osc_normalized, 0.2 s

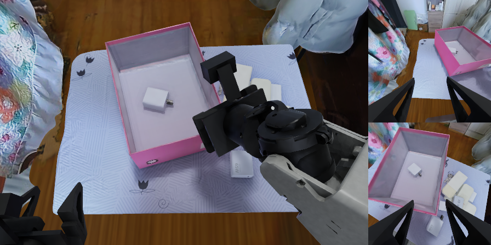R 505 -108 142, 61 19 -77, 33 -94 3, 68. L 405 171 152, 86 -11 -50, -11 -99 2, 68. Base. Camera 320 -25 551, 39 -5 -92, -16 -99 -1

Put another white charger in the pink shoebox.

[-0.162, -0.089, -0.006, 0.021, 0.018, -0.215, -0.55, -0.111, 0.106, -0.019, 0.010, -0.044, -0.042, -0.55, 0.000, 0.000, 0.000]
